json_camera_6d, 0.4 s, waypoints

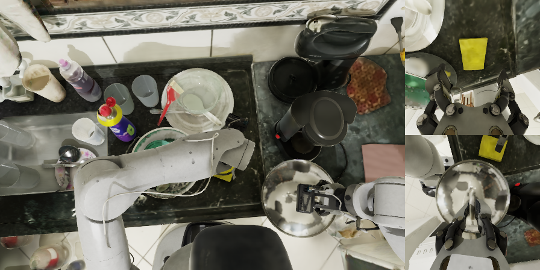R 291 175 837, -49 13 86, 14 -97 22, 13. L 85 72 978, 5 14 99, 92 37 -10, 106. Camera 1073, 0 -23 -97
{"right": {"position": [0.291, 0.175, 0.837], "rotation": [-0.862, -0.226, -0.453, 0.136, -0.965, 0.222], "gripper": 0.013}, "left": {"position": [0.085, 0.072, 0.978], "rotation": [0.380, -0.918, 0.111, 0.924, 0.371, -0.098], "gripper": 0.106}}

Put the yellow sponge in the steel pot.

{"right": {"position": [0.291, 0.175, 0.837], "rotation": [-0.862, -0.227, -0.454, 0.137, -0.965, 0.224], "gripper": 0.000}, "left": {"position": [0.084, 0.079, 1.010], "rotation": [0.378, -0.917, 0.122, 0.925, 0.369, -0.092], "gripper": 0.106}}
